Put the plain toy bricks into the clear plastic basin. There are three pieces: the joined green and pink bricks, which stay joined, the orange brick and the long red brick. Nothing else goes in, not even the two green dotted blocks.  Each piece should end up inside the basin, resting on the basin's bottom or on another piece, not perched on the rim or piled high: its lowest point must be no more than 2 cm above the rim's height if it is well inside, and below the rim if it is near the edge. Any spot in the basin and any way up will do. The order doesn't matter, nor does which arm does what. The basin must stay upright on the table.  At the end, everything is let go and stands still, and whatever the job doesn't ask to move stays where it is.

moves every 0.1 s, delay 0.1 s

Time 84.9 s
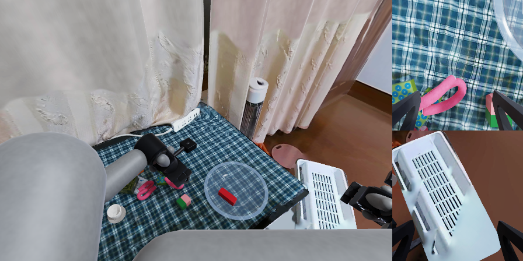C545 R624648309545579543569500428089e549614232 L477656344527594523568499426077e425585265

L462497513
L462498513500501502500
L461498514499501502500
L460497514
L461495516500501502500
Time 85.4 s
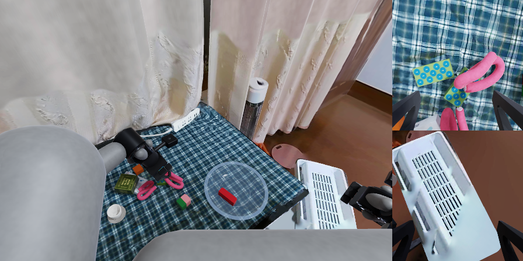C545 R624648309545579543569500428089e549614232 L461656349527594521566498425077e420578267

L461496515500501503500
L463497513500501503500
L476496509
L478498508499501503500
L481501508498501504500
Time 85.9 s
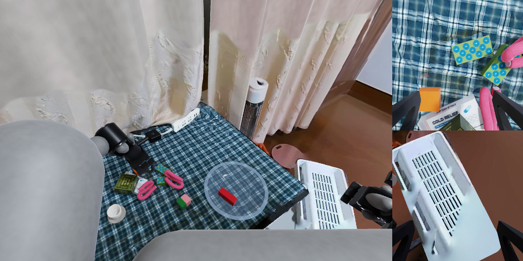C545 R624648309545579543569500428089e549614232 L448656354524595519565499424077e418573269

L480501509498500505500
L491501506498501502500
L496499504
L496500503498501503500
L497503503497501504500
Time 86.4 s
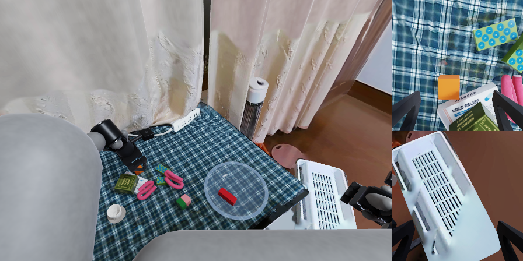C545 R624648309545579543569500428089e549614232 L440657357518597516564500423077e420571272

L497504503496500504500
L496503503496500504500
L495502503497500504500
L496502503497500504500
L497501502498500503500
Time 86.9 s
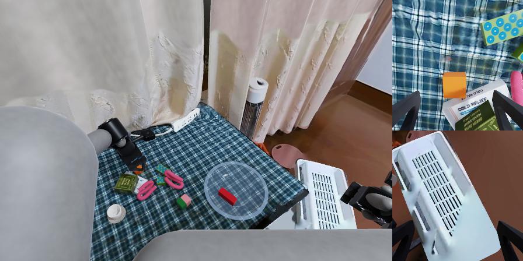C545 R624648309545579543569500428089e549614232 L438660358513599511564500423077e422571276

L500499502
L501498501
hold
hold
L501506501499500501471
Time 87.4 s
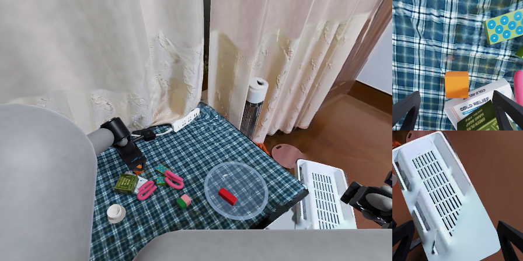C545 R624648309545579543569500428089e549614232 L438660358511599509564500423077e424571277

L502512502499500501471
L504511500500500500483
L504509500
L501508501
L500510500
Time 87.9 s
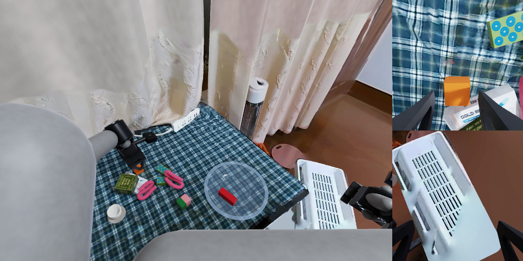C545 R624648309545579543569500428089e549614232 L438664358510599508564500423046e426573279

L500505501
L499503502
L498504503
L498506503
L499507502
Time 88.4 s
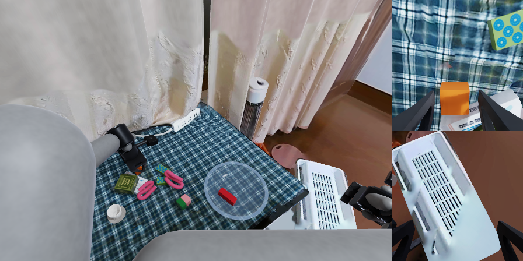C545 R624648309545579543569500428089e549614232 L438668358510599508564500423046e428575279

L500504502
L499500502
L498498503
L497498503
L498498503
L498498503
